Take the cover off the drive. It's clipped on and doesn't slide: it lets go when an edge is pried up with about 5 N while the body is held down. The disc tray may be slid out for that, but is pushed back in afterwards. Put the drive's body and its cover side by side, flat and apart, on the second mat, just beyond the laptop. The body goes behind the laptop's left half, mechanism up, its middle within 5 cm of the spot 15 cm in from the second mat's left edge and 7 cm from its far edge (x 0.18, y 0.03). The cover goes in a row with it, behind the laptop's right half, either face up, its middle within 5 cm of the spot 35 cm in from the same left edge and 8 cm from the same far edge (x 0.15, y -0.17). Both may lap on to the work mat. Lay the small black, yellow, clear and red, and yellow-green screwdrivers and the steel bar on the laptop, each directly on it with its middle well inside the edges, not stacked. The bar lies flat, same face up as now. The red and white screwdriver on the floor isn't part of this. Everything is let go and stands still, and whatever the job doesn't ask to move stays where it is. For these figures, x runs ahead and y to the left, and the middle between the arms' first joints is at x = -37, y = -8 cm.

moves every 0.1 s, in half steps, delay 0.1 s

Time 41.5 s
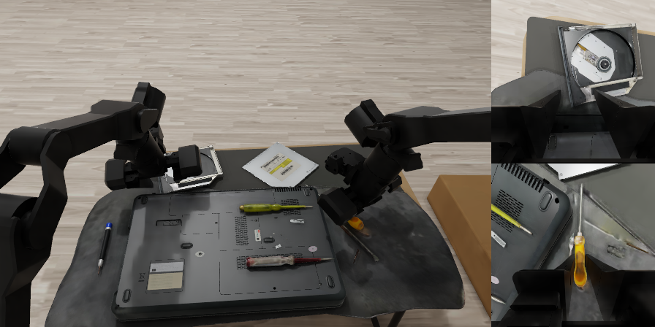C544 R551644361477597508578513561015 L457642379506594532598488518057

R501500502500500500486 L503496503
R500500500499500498486 L501496502
R500502500499500498486 L501494502
L502496501
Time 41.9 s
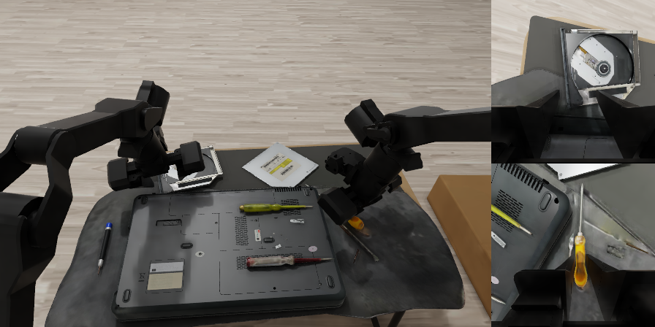C544 R551644361477597508578513561015 L458642380505594532597487523057

L501496502
L501496502
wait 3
R499466498 L502506499500496500500
R501434498 L504514499500492500500
R500420500 L501520498500490500500
R502426499 L502520499500490500500
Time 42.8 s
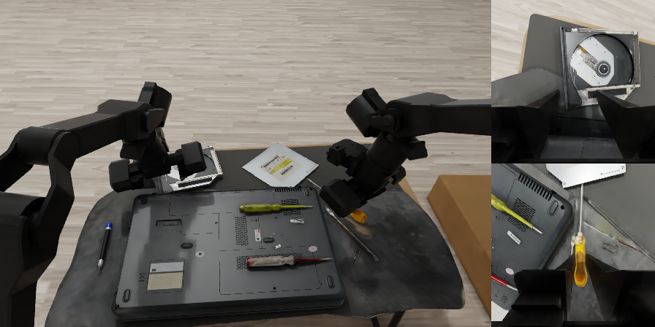C544 R551637361478597508578512561015 L458643380504594533596487525057

R500458500 L502518499500492500500
R499484498 L501520498500492500500
L503516497498494501494
L506512498498498501494
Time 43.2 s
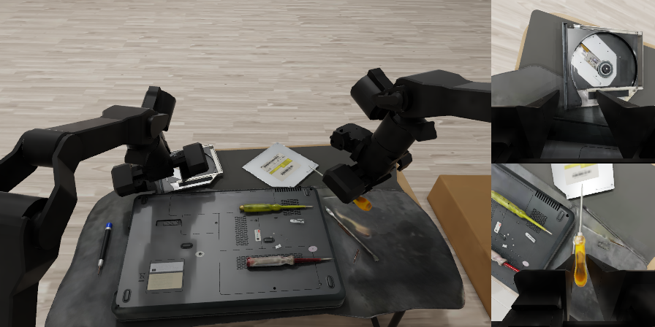C544 R551629361478597508578512561015 L459644381503594535594486530056

L508510500498500501490
L504512499496500501495
L508510500496500501489
L506510498496500501495
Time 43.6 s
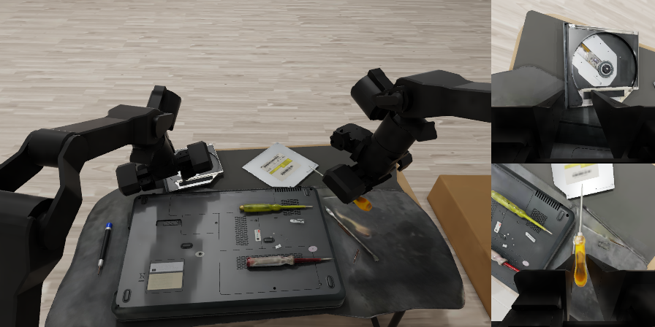C544 R551629361478597508578512561015 L461644382503593536594486531041

L508508500498500501489
L506510498498500501491
L505510496498500501492
L503510497
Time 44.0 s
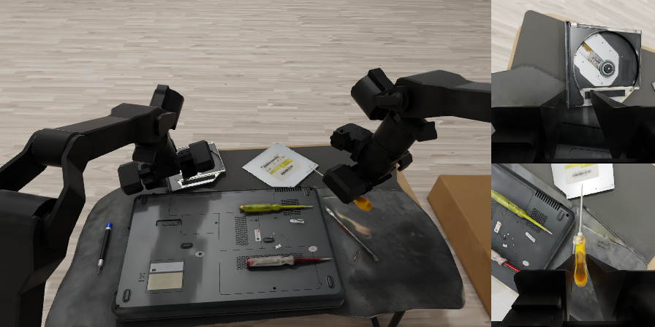C544 R551629361478597508578512561015 L462644382502593536594486531033

L496506493496500501506
L491500492496500501506
L488490493496500501511
L489482493498500501506
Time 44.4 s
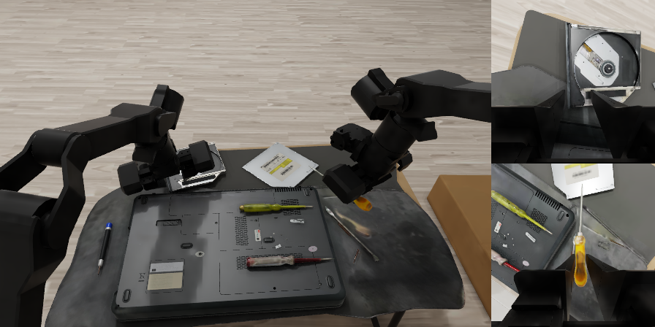C544 R551629361478597508578512561015 L461644382502594535594487531041

L494488493
L500492500
hold
hold
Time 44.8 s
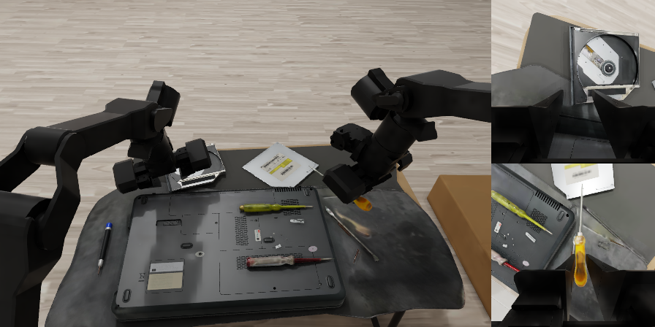C544 R551629361478597508578512561015 L460642381501594534594487532045

hold
R464498486498508501490 L499468498
R431494471496514499490 L499432496
R389490452495524497490 L477420465492506502495
R368486444494528495490 L453430433483512507495
R361488440497532497490 L430478400474518510493
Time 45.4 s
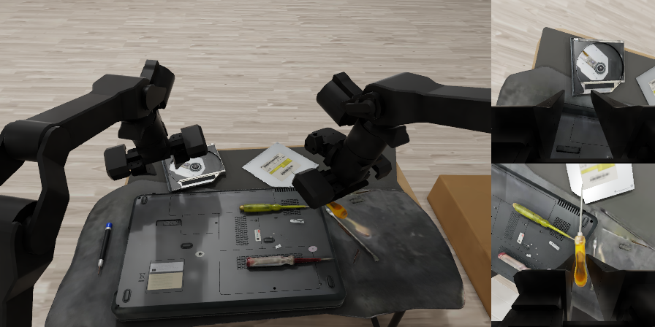C544 R535628354481598508585512552015 L457630377501595530595490530040

R361488440499534498490 L420514380470522511494
R363488439501538502490 L418532372469520507491
R363486441501542504490 L414530374470518505495
R366492444502544508490 L433520403477512501495
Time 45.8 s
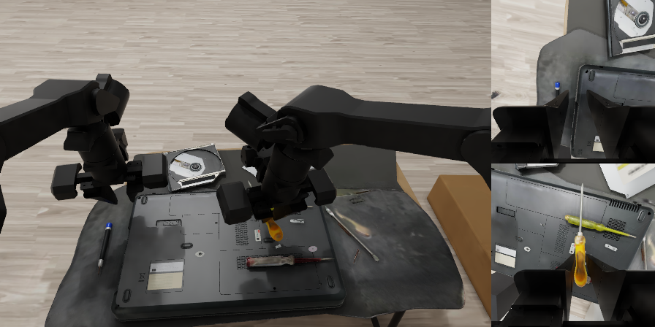C544 R507626341485598512595511529015 L441630353499599510598499518026

R373498446502546508490 L454514430483508499500
R416532465502528506490 L479506467491504498500
R455558482502508501490 L495502489
R485554498 L501498502
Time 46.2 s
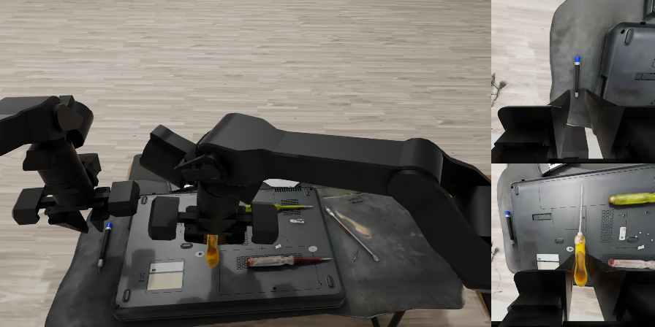C544 R486629332485597518599514506015 L433632341501600500599499513022

R494532500
R500512500500500500514
R501504502500500500514
R502502501500500500513
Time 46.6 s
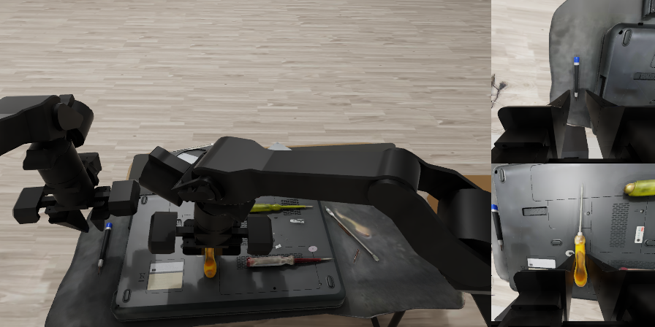C544 R485635332485597519599513507023 L433632341501600501599499512022

hold
hold
hold
hold
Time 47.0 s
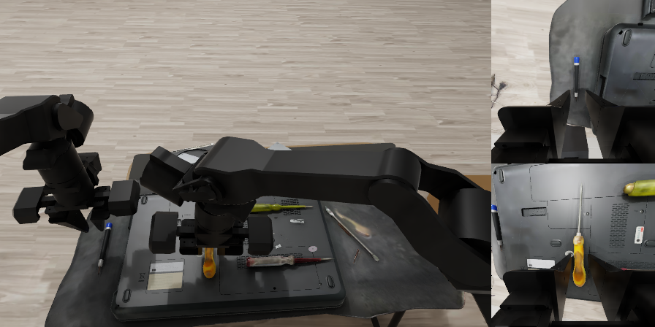C544 R485635332485597519599514507026 L433632341501600501599499512022

R507468502 L500528506
R513434502500502500500 L501556510
R564450525501484496500 L498562509500502500500
R613484543503464489500 L499550504
R643512557504458486500 L499540502
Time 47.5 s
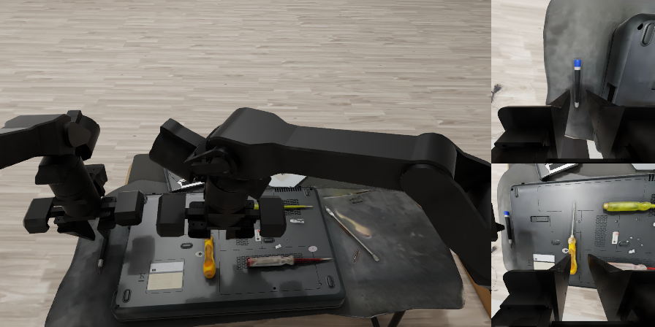C544 R493626335485597518598512514026 L433641342501600501599499512022

R643516557503462491500 L500538500
R642518555504468493500 L500522500500500500478
R642518555503470491500 L499508498498500501478
R641516553505472490500 L500502500500500500492
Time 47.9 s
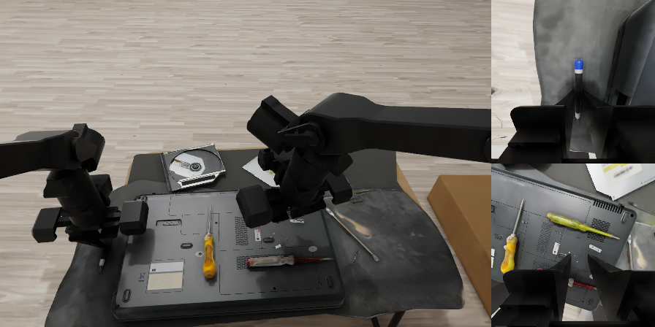C544 R522629347487598516592506539026 L434647342502600501599498511009

R642516555506472492500 L498502501501500502493
R611512542505480494500 L499500498500500500493
R578508529503488497500
R535504512499494498500
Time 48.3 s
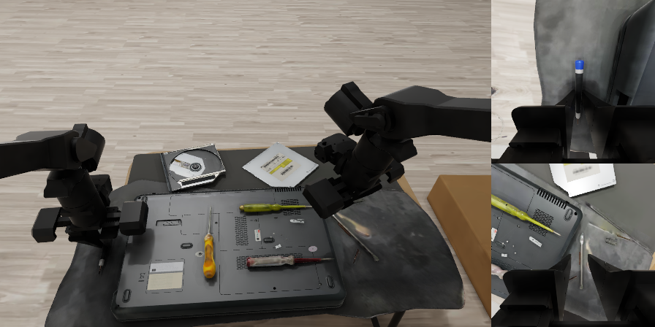C544 R547631357489598517585501553026 L434647342501600501599499511008

R512502505
hold
hold
hold
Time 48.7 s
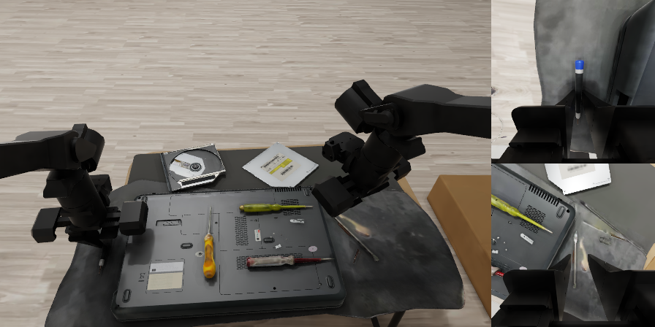C544 R549631358488598516584501555026 L434647342501600501599498511008

hold
R511516482 L499468498
R524530463500502500500 L499434498
R531544451500504500500 L500420500
R529548450 L502426499
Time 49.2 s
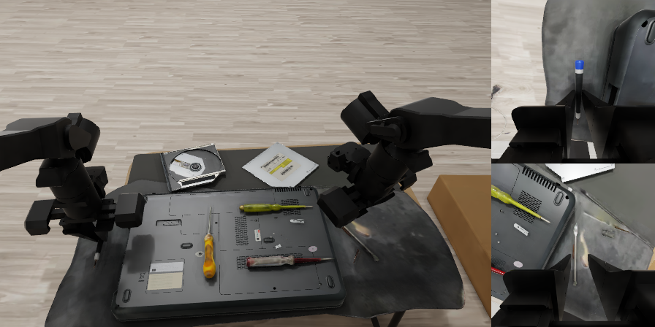C544 R553635353489598516584501554026 L433639342501600500599499512008

R517546468 L501458502
R509540487 L501484502
R502534499
R500534500
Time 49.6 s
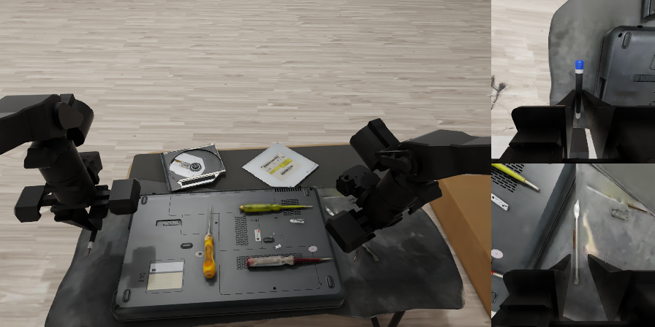C544 R556643348488598517585501553026 L433632342501600500599499512008

R500520500500502500473
R499508498500502500473
R499504498498500501485
R503502497
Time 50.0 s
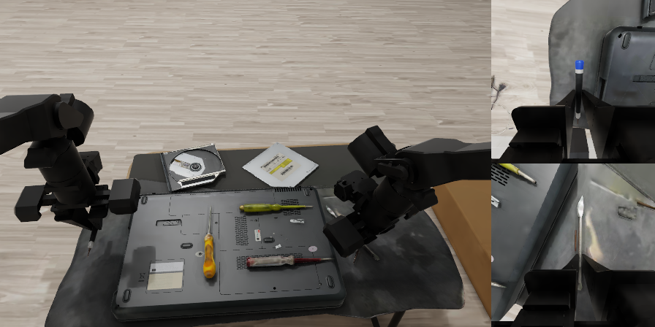C544 R555646348487598517585502553003 L433632342501600501599499512008

R504504499
R504504499
R503504497
R501504498
hold
R504502499
R504502499
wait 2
R502468499 L529494498
R501436498 L557486495
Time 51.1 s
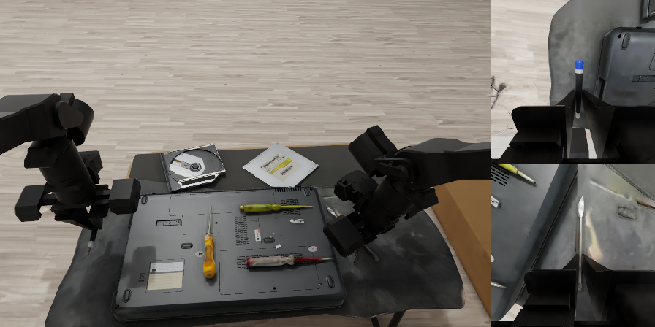C544 R555645348487598517585502553003 L434632342501600501599499511008

R499422498 L594478493
R499428498 L615474493500502500493
R498456501 L611492494
R498484501 L596512494
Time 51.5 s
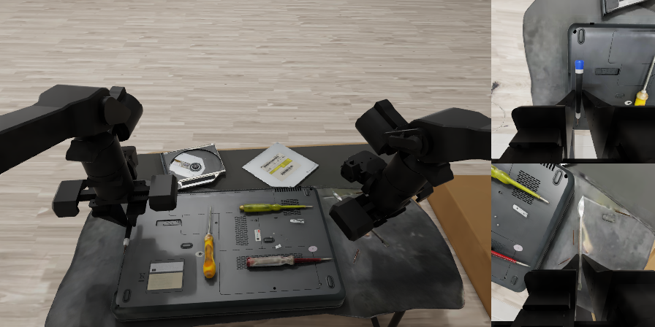C544 R556632347488598516585501552003 L453628341500600501600500510008

L553538496
L525548499
L504540501
L501524502
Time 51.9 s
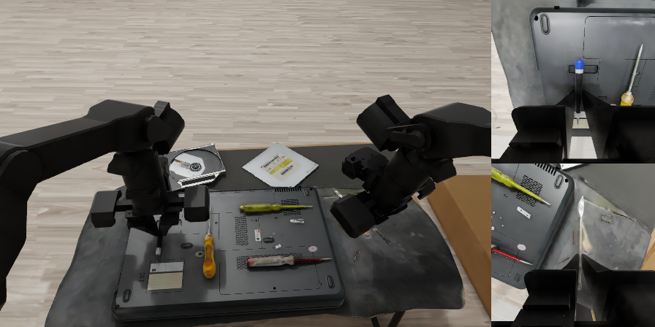C544 R556631347488598516585501552003 L463635340500600501599500510008

L500510500499502498515
L500504500499502498515
L500502500499500498514
hold
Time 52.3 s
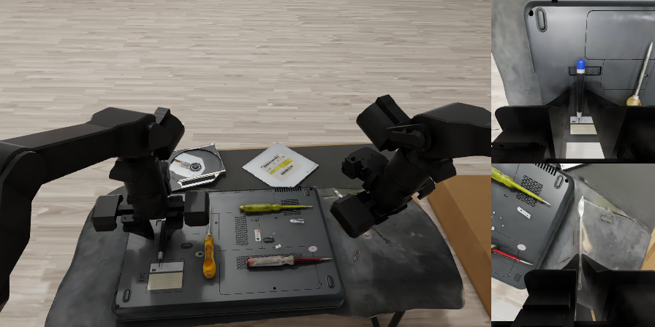C544 R556631347488598516585501553003 L462637341500600501600500510024

hold
hold
hold
R467496495499504498497 L499472498
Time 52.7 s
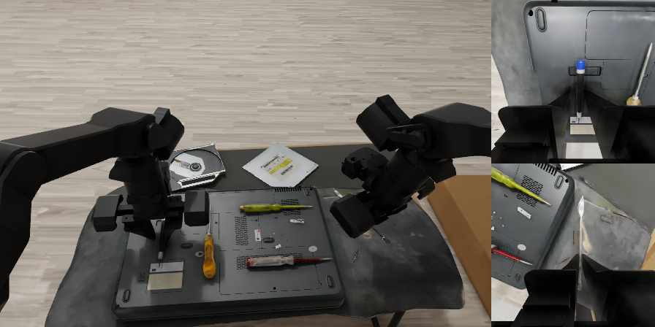C544 R556631347488598517585501553003 L463637341500600501600500510022

R436492488498510499497 L497442497
R397490477494518502497 L463422495
R377488472494522502497 L429420488501502502500
R364486470496528499497 L393436484
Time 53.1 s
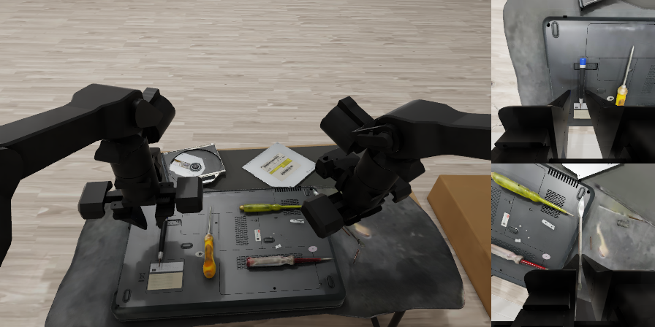C544 R541630344490598515589502546003 L458626340501600500600499510022

R366484472498532499497 L379452480
R366484472501534502497 L373460480
R368486471501538502497 L375460479501498502500
R379498474502538501497 L406470485
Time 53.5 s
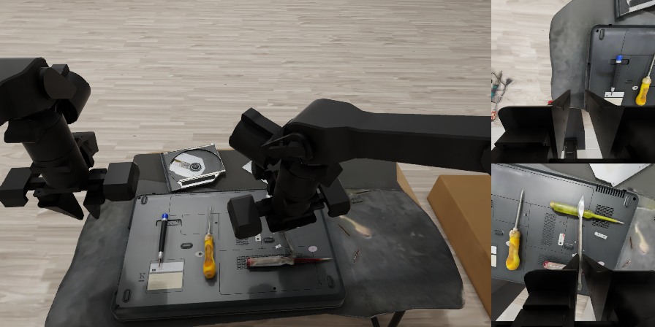C544 R513627338494598517597502525003 L434616336501600500600499510022

R388510475503534503497 L434480489
R429536486502520501497 L472490496
R465556494500506500497 L491496498
R492548500
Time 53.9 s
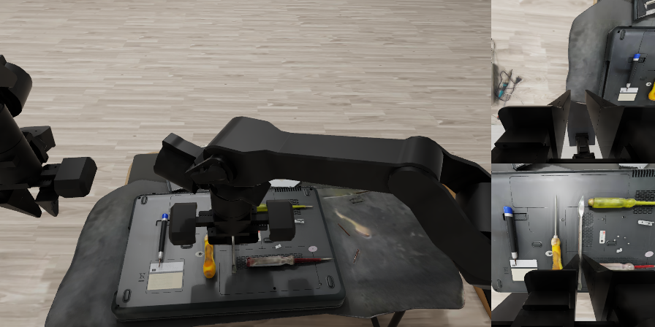C544 R495631334497598520600502507003 L423612334501600501600499510022

R500530500
R502512501500502500514
R500506500500500500513
R502504499500500500512
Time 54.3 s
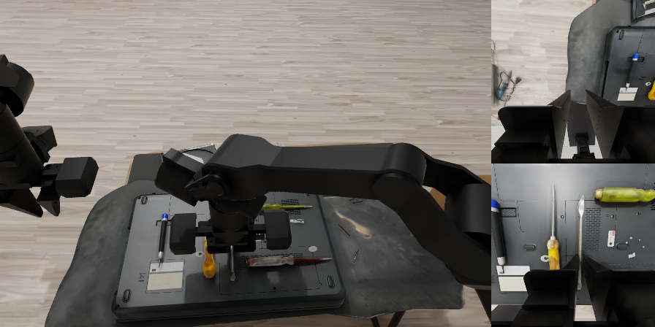C544 R494637334497598520600501507012 L423612334501600501600499509022

hold
hold
hold
hold
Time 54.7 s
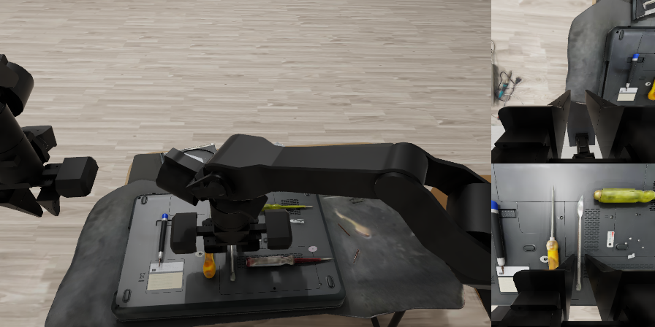C544 R495637335497598520600502507015 L423612334501600501600499510022

R501468498
R506436498
R548424500500496500500
R594430499499492498500
R628454501499492498500
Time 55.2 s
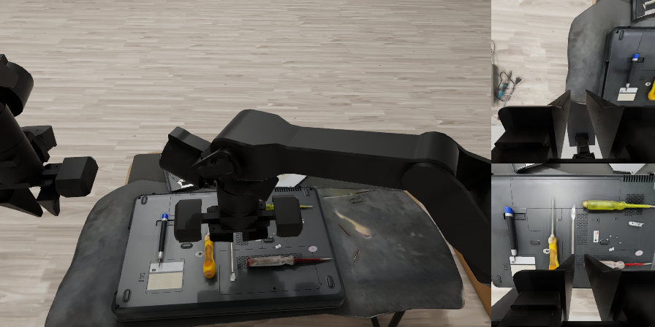C544 R500626334497598519600501509015 L423612334501600501600499510022

R637468498499492498500
R644474498
R645472502
R644474498502504499500
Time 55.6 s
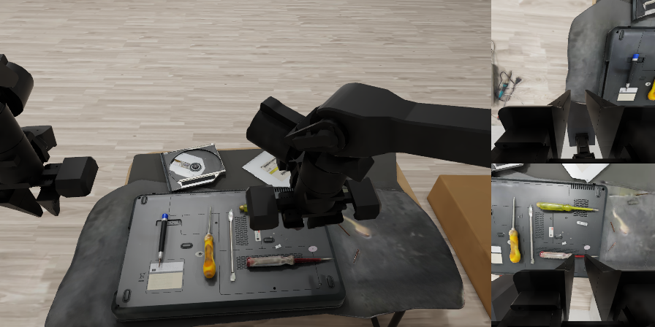C544 R528618334497598518599501513015 L423612334501600501600499510022

R642474499502508499500
R610478498502508499500
R577484500502508499500
R535492498
